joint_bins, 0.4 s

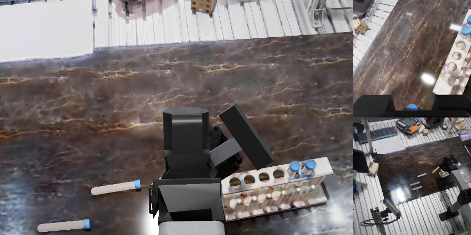R joints -4 94 81 -36 16 54, 429 -45 166, 60 -32 -73, -76 -51 -40, 15. Camera 149 6 805, 50 -5 -86, -9 -100 0

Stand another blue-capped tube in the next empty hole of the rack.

121 108 100 181 149 81 0
